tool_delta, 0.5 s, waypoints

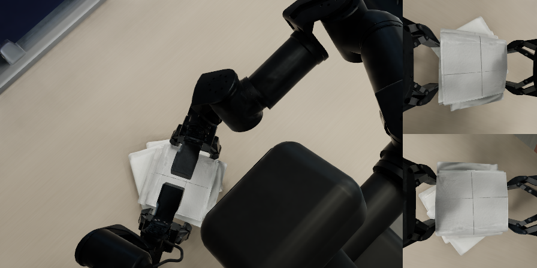R -17 1104 143, -9 96 -26, -94 1 33, 82. L -82 1099 -29, 10 96 27, 94 0 -34, 83. Camera 1168, 0 99 17, 100 0 0

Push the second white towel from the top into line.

R503506501500500499501 L505500502500500501501
